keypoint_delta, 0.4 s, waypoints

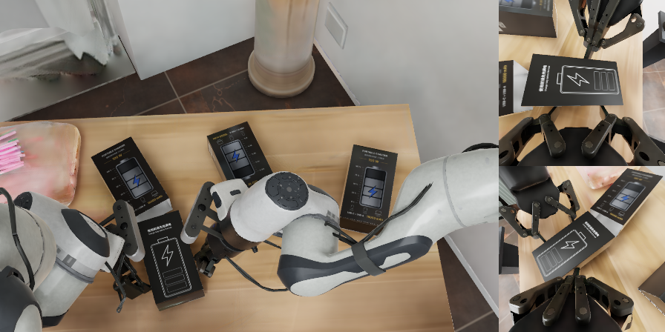R -99 1209 410, -46 89 0, 29 15 95, 0. L -217 1231 388, 45 89 -2, 32 -18 -93, 87. Camera 1274, 0 89 46, 100 0 0

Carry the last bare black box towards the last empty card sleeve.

R472509508491495490492497499 L504505510505494494511496505
